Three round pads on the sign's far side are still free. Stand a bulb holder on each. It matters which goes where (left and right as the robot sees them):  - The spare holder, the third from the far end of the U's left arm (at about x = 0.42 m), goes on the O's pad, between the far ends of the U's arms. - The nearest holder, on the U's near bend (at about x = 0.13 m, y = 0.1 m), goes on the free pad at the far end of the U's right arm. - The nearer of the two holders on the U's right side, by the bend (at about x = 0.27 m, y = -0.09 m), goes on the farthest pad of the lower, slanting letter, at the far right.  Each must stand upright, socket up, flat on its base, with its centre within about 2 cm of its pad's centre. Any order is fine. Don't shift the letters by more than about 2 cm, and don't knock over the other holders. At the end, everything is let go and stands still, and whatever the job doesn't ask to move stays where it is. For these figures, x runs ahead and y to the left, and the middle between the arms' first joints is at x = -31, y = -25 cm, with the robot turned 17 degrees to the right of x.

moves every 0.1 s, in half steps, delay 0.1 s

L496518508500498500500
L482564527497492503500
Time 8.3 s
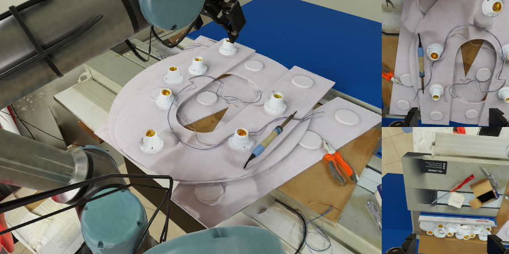C544 R646574291534586538422503563088 L517577399532588536423501564088

L455634553496484506500
L418712574491474510500
L424686564492478509500
L383736561491472510500
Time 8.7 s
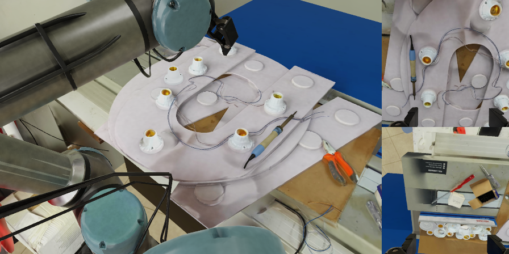C544 R646574291534586538422503563088 L514587403529588537421501561088

L406678540492480507500
L366722529490474508500
L393670515491480505500
L358706498489474506500
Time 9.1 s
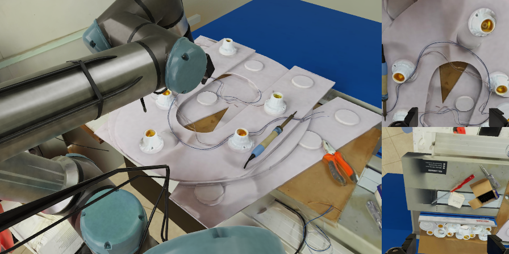C544 R646574291534586538422503563088 L500615410521591536414500551088

L337722475489472506500
L365678474491478503500
L366670459491478503500
L393630458492484503500
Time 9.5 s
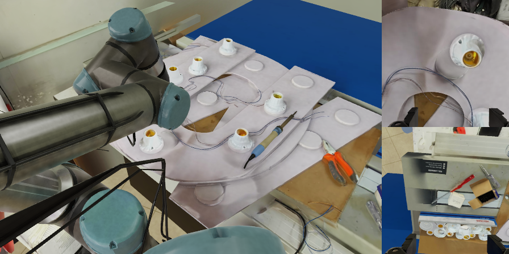C544 R646574291534586538422503563088 L483639409515593534409500542088

L425590466494488502500
L454556476496492501500
L477530487
L489516493
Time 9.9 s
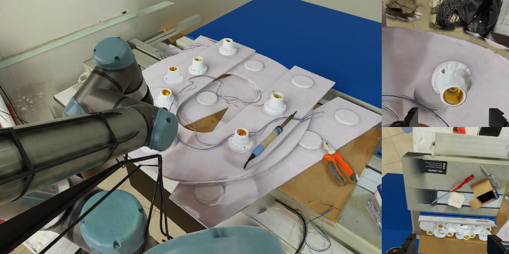C544 R646574291534586538422503563088 L473652405512594532407500536088

L495508497
L497504499
hold
hold
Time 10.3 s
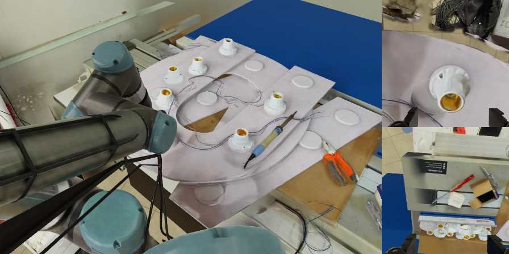C544 R646574291534586538422503563088 L472653405512594532407500536088

hold
L500506500502500499481
L502512499502500499481
L502518499500500500481
L502520499
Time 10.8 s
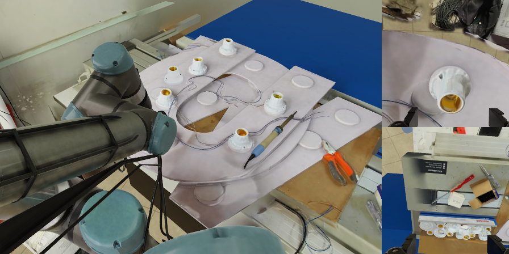C544 R646574291534586538422503563088 L472654404512594532407500536083

L502520499500500500490
L502520499
L502518499
L502516499
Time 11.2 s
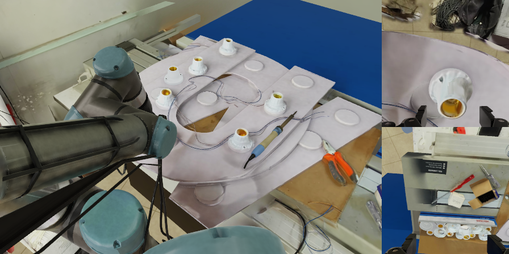C544 R646574291534586538422503563088 L472656404512594532407500536069

L502514499
L502514499
L502512499
L500512500
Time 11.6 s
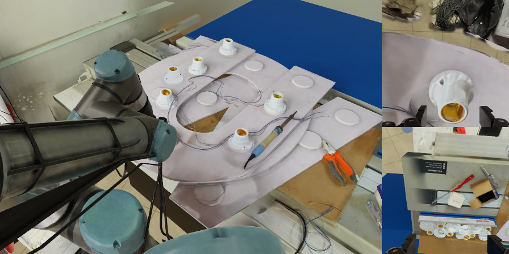C544 R646574291534586538422503563088 L472658404512594532407500536069

L500510500
L500510500
L500508500
L500508500
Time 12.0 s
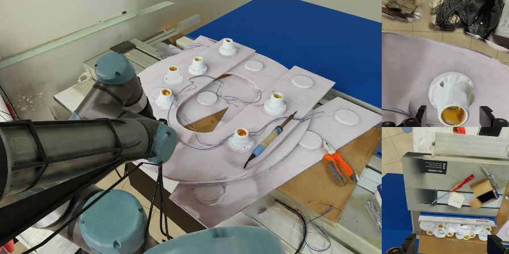C544 R646574291534586538422503563088 L472659404512594532407500536069

L502508499
L502508499
L502508499
L502508499
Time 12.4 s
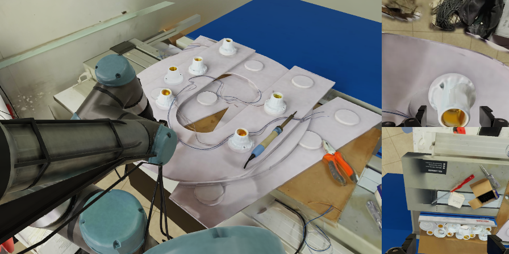C544 R646574291534586538422503563088 L472660404512594532407500536069

L500508500
L500508500
L500506500
hold
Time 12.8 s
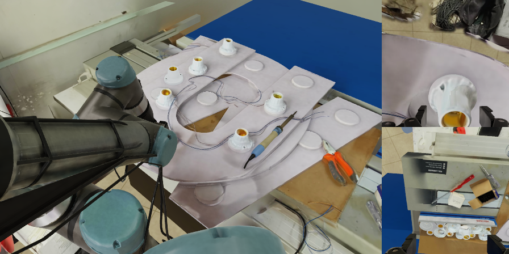C544 R646574291534586538422503563088 L472661404512594532407500536069

hold
hold
hold
hold
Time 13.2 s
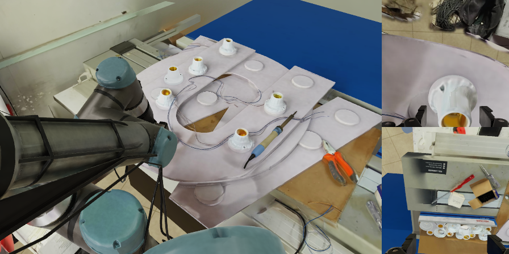C544 R646574291534586538422503563088 L472662404512594532407500536069

L500500500500500500460
L500498500500500500460
L500498500500500500460
hold
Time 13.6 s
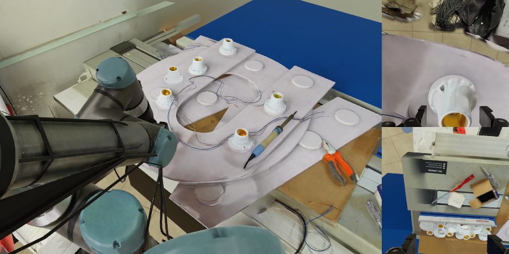C544 R646574291534586538422503563088 L472662404512594532407500536064

L500498500500500500466
L500498500500500500480
L500486500500500500483
L500474500500500500483
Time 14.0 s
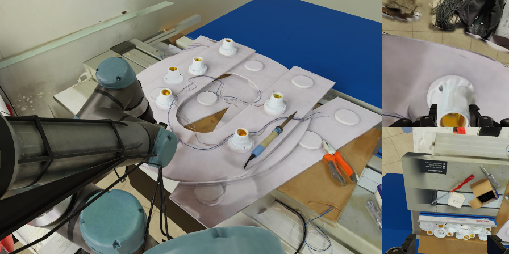C544 R646574291534586538422503563088 L472662404512594532407500536043

L501462502500500500483
L501456502
L501452502
L500450500
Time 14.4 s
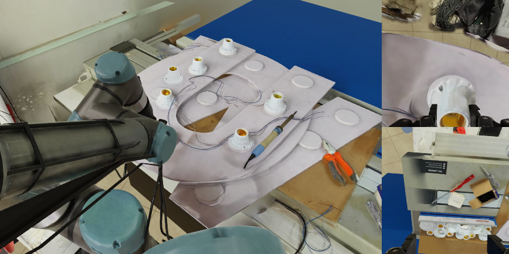C544 R646574291534586538422503563088 L472659404512594532407500536043

L500450500
L500450500
L500462500
L500472500
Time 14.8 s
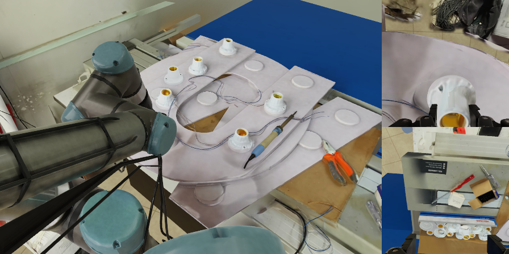C544 R646574291534586538422503563088 L472653404512594532407500536043

L501484502
L501492502
L501496502
hold
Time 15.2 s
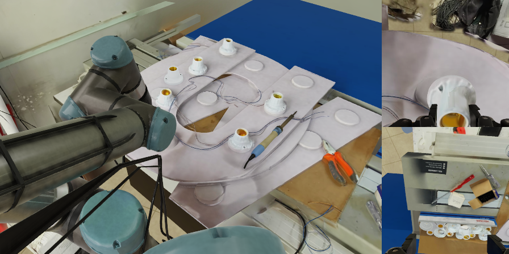C544 R646574291534586538422503563088 L472650404512594532407500536043

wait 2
L504496505
L515486518500502500490
L534470539
L558454565500506500490
L585438594500508500490
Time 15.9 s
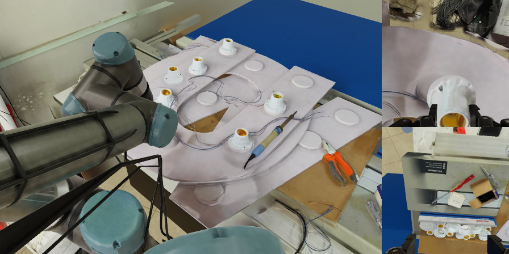C544 R646574291534586538422503563088 L473648405512594532407500536043

L613424620500510500490
L640418645500512500490
L670416666500514500490
L638436633500512500490
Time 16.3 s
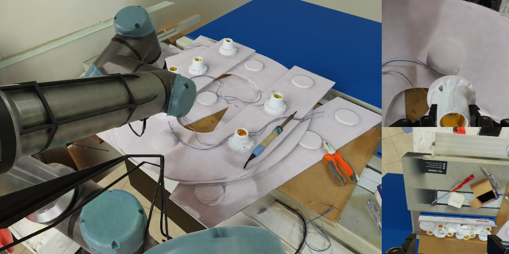C544 R646574291534586538422503563088 L486639419514594532408500540043

L661442644500512500490
L683450653500514500490
L721456672498516501490
L682470639498512501490
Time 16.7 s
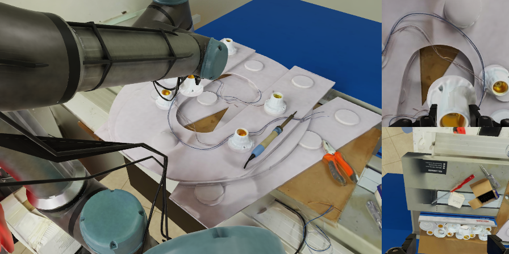C544 R646574291534586538422503563088 L506631438515594531411500545043

L705484644498514501490
L725500646500514500490
L682504614500512500490
L709518619500512500490
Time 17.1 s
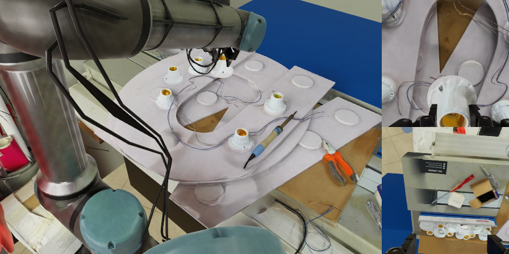C544 R646574291534586538422503563088 L531628456517594530413500550043

L728536617500514500490
L683534590500512500490
L704548591500512500490
L715564586500512500490
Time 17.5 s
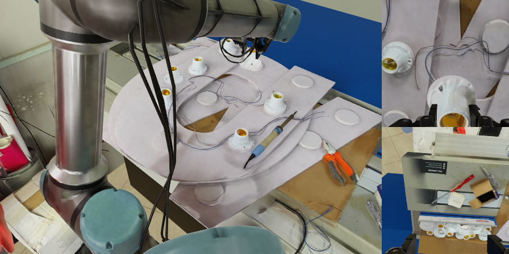C544 R646574291534586538422503563088 L553630468519594529416500554043

L733578582500514500490
L686568562500512500490
L684576552500512500490
L674580540498510501490
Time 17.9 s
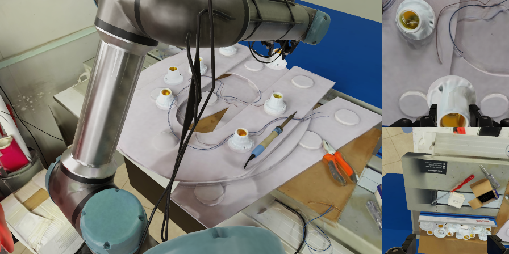C544 R646574291534586538422503563088 L580638479520594528419500559043

L670586533498510501490
L657584527498510501490
L631576519500508500490
L597560512500506500490
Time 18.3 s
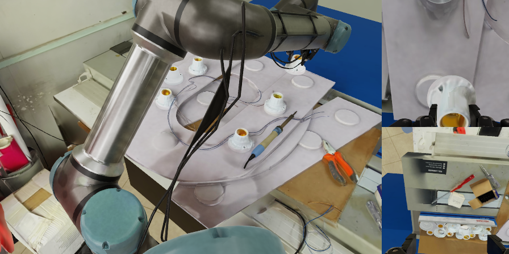C544 R646574291534586538422503563088 L598646483521594527421500562043

L563542506
L537526502
L519516500
L508510499
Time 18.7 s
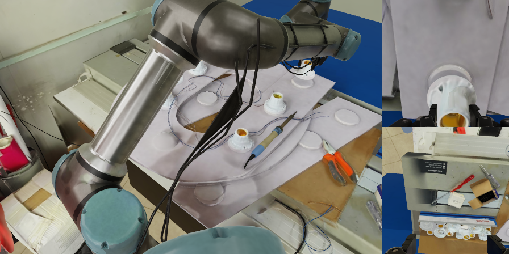C544 R646574291534586538422503563088 L609652485522594526423500564043

L504506499
L502506499
L502504499
L502504499
L500504500
L500504500
L499506498
L499504498
L499504498
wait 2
L500510500
L500514500
L503516501
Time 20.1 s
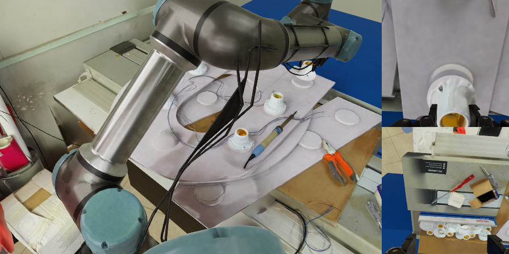C544 R646574291534586538422503563088 L610653485522594526423500564043

L503518501
L503518501
L503516501
L501514502
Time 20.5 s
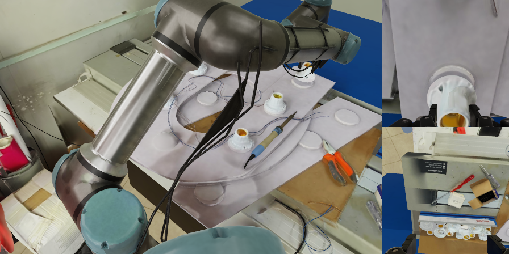C544 R646574291534586538422503563088 L610655485522594526423500564043

L501514502
L500512500
L500512500
L500510500
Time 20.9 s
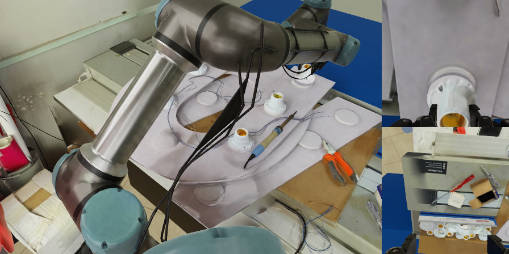C544 R646574291534586538422503563088 L610657485522594526423500564043

L501510502
L501510502
L501510502
L501508502
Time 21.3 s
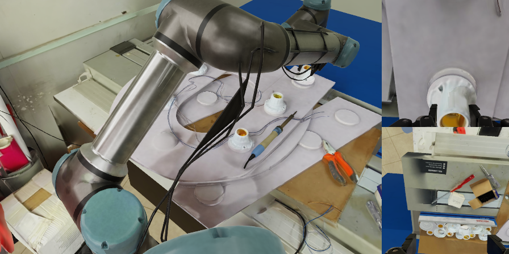C544 R646574291534586538422503563088 L610658485522594526423500564043

L501508502
L501508502
L501508502
L501510502
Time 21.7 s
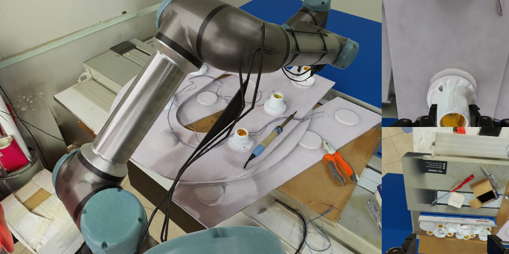C544 R646574291534586538422503563088 L610659485522594526423500564043

L500508500
L500506500
L500504500
hold
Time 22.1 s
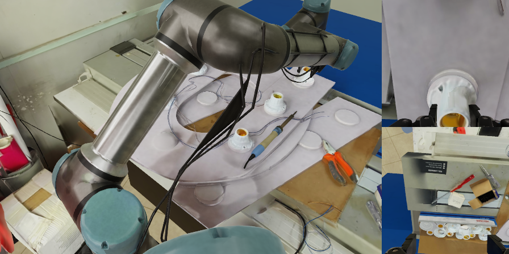C544 R646574291534586538422503563088 L610660485522594526423500564043

hold
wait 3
L500500500500500500526
L500500500500500500526
L500498500500500500526
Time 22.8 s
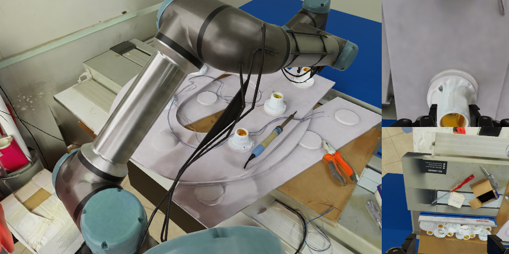C544 R646574291534586538422503563088 L610660485522594526423500564043

L500498500500500500526
L500486500500500500523
L500474500500500500508
L500462500
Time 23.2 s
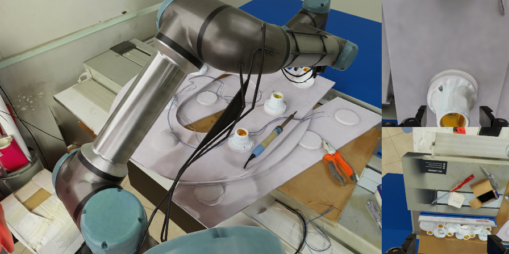C544 R646574291534586538422503563088 L610660485522594526423500564069

L500450500
L501444502
L501442502
L501442502
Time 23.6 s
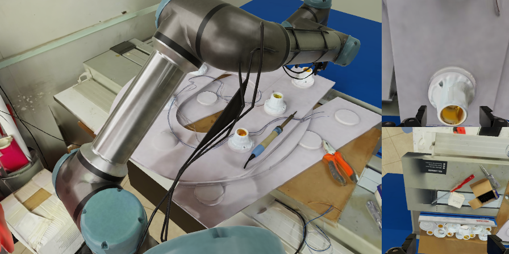C544 R646574291534586538422503563088 L610656485522594526423500564068

L500440500
L500452500
L500462500
L500474500
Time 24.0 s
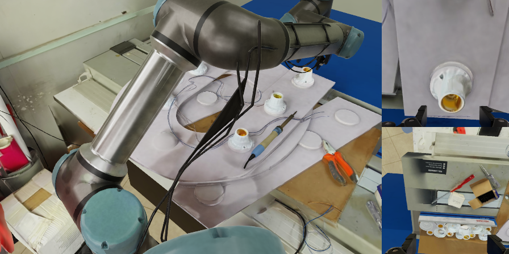C544 R646574291534586538422503563088 L610650485522594526423500564068

L500482500
L500486500
L500488500
L500490500
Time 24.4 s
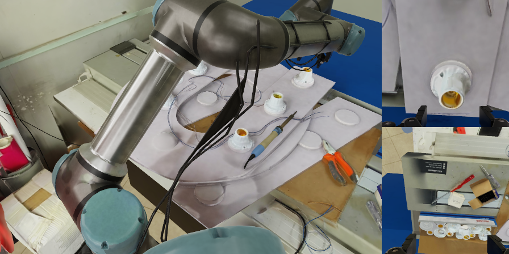C544 R646574291534586538422503563088 L610649485522594526423500564068

L501492502
hold
hold
hold
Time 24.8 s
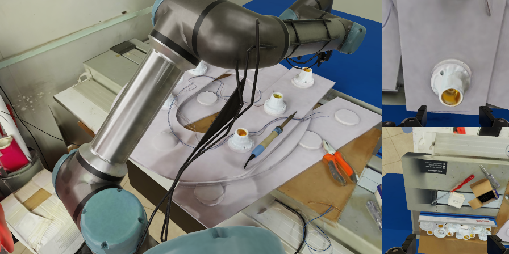C544 R646574291534586538422503563088 L610647485522594526423500564068

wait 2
L500504500
L500504500
L500504500
L500504500
L500504500
L479504507
L426502529500496500500
L344502557500490500500
L249496581500482500500
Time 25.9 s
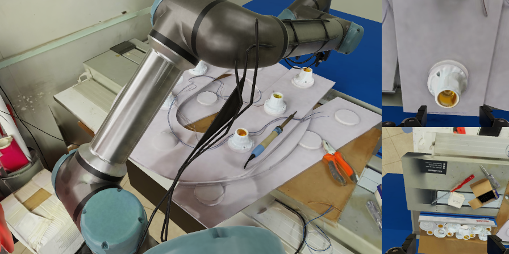C544 R646574291534586538422503563088 L607648487522594526423500564068

L277494571500484500500
L208496572500480500500
L276496549500486500500
L208498542500480500500
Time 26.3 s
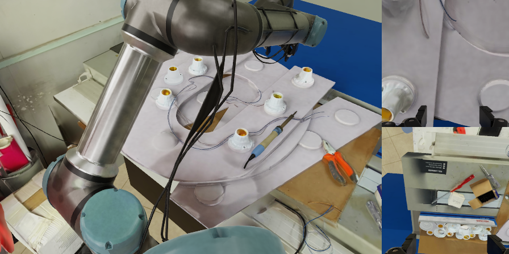C544 R646574291534586538422503563088 L583648495520594527419500559068

L272498526500486500500
L205502514500480500500
L273500503500484500500
L214504485502480499500
